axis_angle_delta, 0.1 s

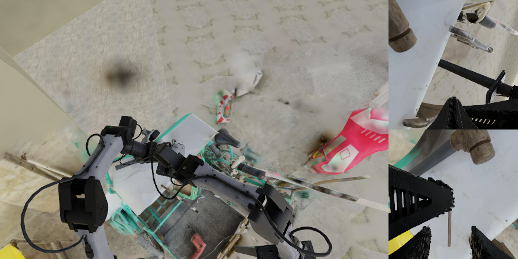R 344 109 97, 34 42 -84, -18 -85 -49, 37. L 380 113 99, -16 -75 -64, -12 -63 77, 2. Camera 70 2 916, 47 -3 -88, -9 -100 -2

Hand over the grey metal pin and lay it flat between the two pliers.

right gripper: 0.0
left gripper: 0.0
